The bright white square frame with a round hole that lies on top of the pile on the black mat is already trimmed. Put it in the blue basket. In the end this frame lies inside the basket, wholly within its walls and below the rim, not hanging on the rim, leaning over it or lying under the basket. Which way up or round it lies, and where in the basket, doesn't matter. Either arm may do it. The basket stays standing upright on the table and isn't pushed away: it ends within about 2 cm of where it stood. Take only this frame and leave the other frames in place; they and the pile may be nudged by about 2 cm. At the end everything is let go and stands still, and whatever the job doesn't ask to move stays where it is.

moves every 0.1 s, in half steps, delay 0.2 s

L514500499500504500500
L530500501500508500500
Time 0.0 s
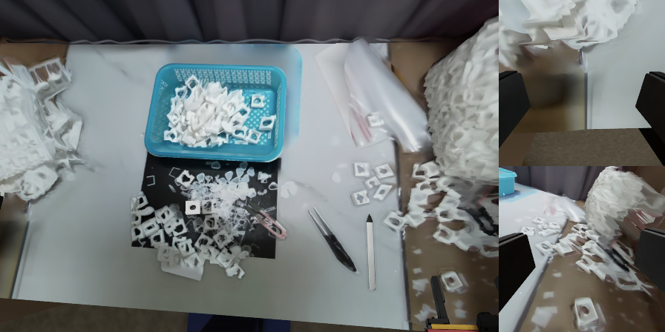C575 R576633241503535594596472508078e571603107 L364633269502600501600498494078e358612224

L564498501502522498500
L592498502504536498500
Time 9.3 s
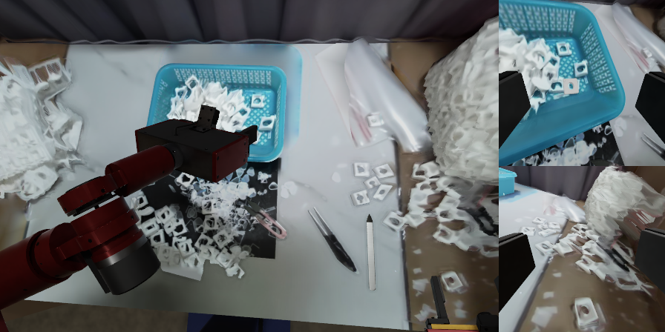C575 R576633241503535594596472508078e571603107 L483630303544572554589470467077e398600227

hold
hold
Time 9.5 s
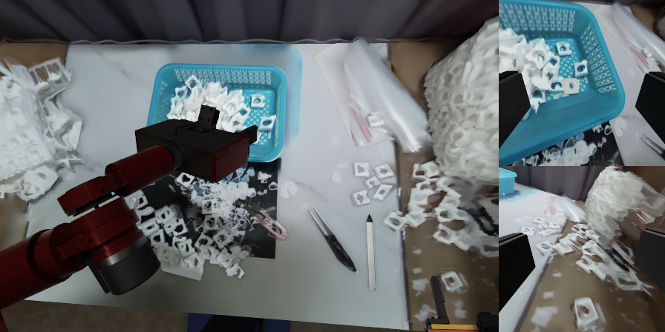C575 R576633241503535594596472508078e571603107 L483630303544572554589470467077e398600227

hold
hold
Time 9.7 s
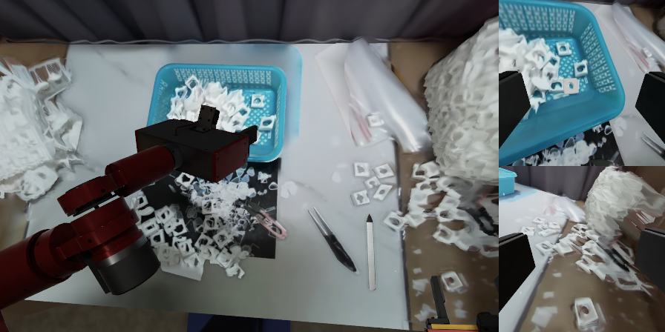C575 R576633241503535594596472508078e571603107 L483630303544572554589470467077e398600227

hold
hold
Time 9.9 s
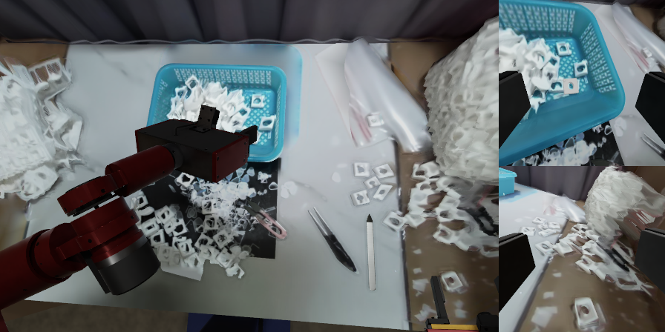C575 R576633241503535594596472508078e571603107 L483630303544572554589470467077e398600227

done
